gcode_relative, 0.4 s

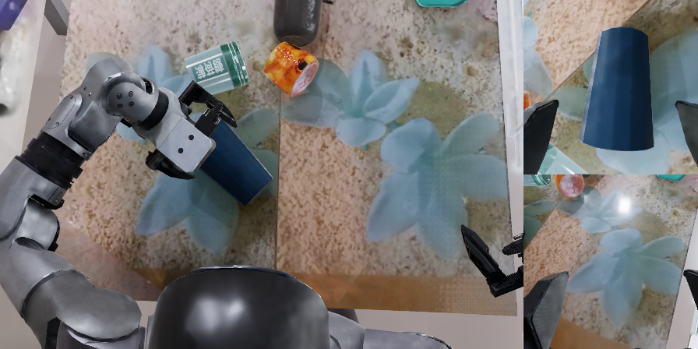R 171 -268 198, 73 34 -59, 41 -91 -2, 81. L 261 75 102, -14 -55 -82, -74 61 -29, 81. Camera 19 -9 897, 26 2 -97, 7 -100 0

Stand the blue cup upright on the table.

T2 G91 G1 X0.4 Y7.1 Z-3.8 A2.5 B-0.3 C-1.3 S81.4
